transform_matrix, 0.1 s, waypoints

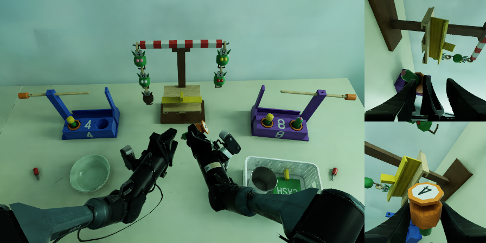R 390 -45 154, 94 26 -22, -7 -50 -87, 42. L 352 27 187, 87 -46 -16, 19 3 98, 45. Camera 16 -12 766, 56 1 -83, 0 -100 -2
right matrix: 0.336 -0.065 0.940 0.390 -0.828 -0.497 0.261 -0.045 0.450 -0.866 -0.221 0.154; gripper: 0.042
left matrix: 0.451 0.192 0.872 0.352 0.885 0.028 -0.464 0.027 -0.114 0.981 -0.157 0.187; gripper: 0.045

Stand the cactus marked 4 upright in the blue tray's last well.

right matrix: 0.222 -0.155 0.963 0.397 -0.967 -0.163 0.196 -0.039 0.126 -0.974 -0.186 0.180; gripper: 0.032
left matrix: 0.456 0.182 0.871 0.352 0.882 0.034 -0.469 0.025 -0.115 0.983 -0.146 0.190; gripper: 0.044
